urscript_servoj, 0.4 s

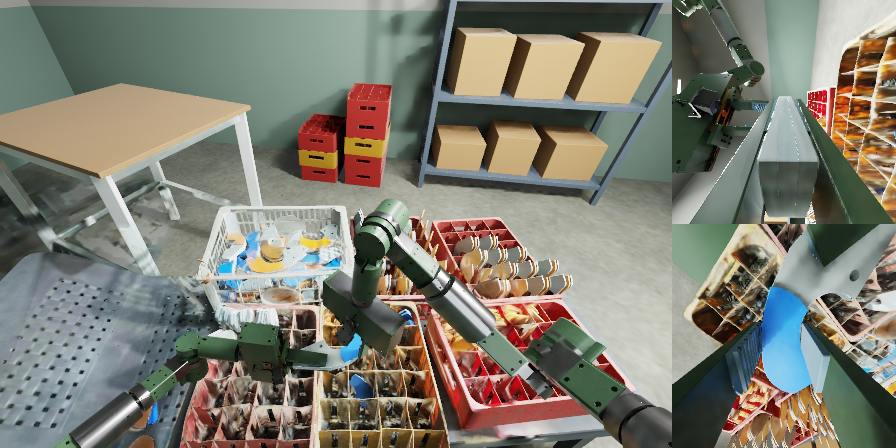R joints 151 -96 -135 -81 45 122 -76, 491 -39 317, 3 4 -100, 70 72 6, 35. L joints -100 -79 125 -78 70 -67 12, 467 33 296, -15 -99 1, 1 -1 -100, 12. Torso joints 570. Base. Camera 135 -1 908, 79 0 -62, 0 -100 -1
servoj([2.6418, -1.6703, -2.3524, -1.4144, 0.7877, 2.1268, -1.3295]) # right
rq_move(152) # right
servoj([-1.7444, -1.3755, 2.1876, -1.3606, 1.2254, -1.1765, 0.2067]) # left
rq_move(220) # left
set_torso([0.570])
set_base([0.000, 0.000, 0.0000])

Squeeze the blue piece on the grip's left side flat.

servoj([2.6452, -1.6714, -2.3492, -1.4158, 0.7901, 2.1327, -1.3276]) # right
rq_move(201) # right
servoj([-1.7442, -1.3741, 2.1876, -1.3544, 1.2358, -1.1731, 0.1930]) # left
rq_move(255) # left
set_base([0.000, 0.000, -0.0002])
